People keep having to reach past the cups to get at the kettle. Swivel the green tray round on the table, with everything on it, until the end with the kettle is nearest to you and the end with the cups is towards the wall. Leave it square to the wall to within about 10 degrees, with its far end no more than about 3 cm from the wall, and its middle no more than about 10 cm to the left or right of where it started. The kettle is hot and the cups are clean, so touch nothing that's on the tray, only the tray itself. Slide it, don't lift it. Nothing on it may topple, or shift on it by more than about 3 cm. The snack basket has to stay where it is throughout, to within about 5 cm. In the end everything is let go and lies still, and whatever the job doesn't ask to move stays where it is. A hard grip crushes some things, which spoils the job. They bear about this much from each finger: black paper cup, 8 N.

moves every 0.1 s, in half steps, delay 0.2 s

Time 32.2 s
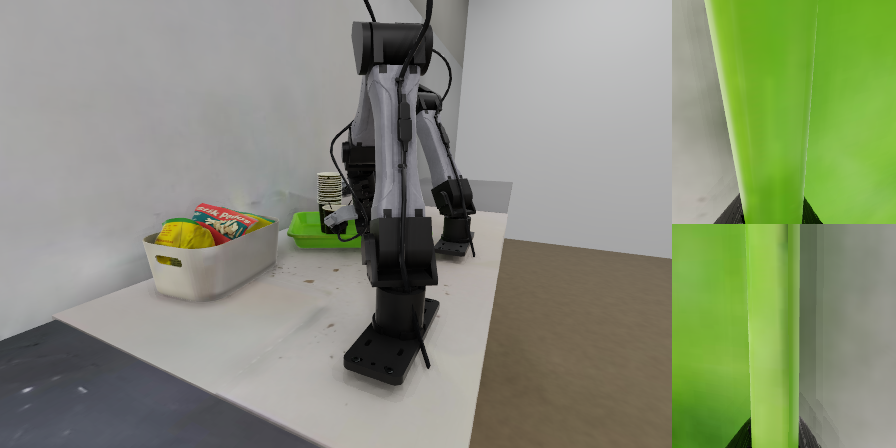C514 R523564514477590463497537593011 L522563450524590537500462593011

R515496490501532502500 L482488460499542498500
R512496492501532502500 L476488463497542499500
R509496495502534504500 L474488466496542497500
R503496501502534504500 L471488474496540497500
R501496506505534504500 L469488480498540496500
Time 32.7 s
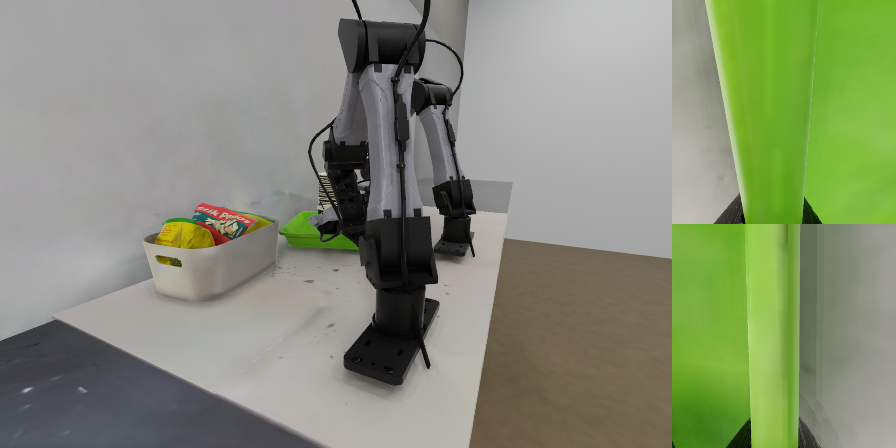C514 R527564509472590466514539591011 L514563445530590532517462591011

R496496506505532504500 L469488482497538495500
R495496507505532504500 L467488483495536496500
R492496511505530504500 L467488488495532496500
R489494510505528504500 L468490489497530495500
R488494511506524504500 L470490493497526495500
